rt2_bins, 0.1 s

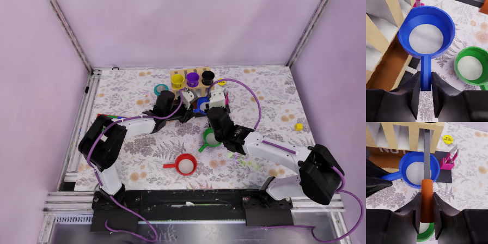R 325 -101 191, 93 8 -35, 14 -98 15, 18. L 367 -13 121, 47 -79 -41, -86 -51 0, 16. Camera -180 15 967, 50 2 -86, 0 -100 -2

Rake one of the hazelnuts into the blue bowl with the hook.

0 132 130 127 128 128 127 255 128 128 128 128 128 128 255
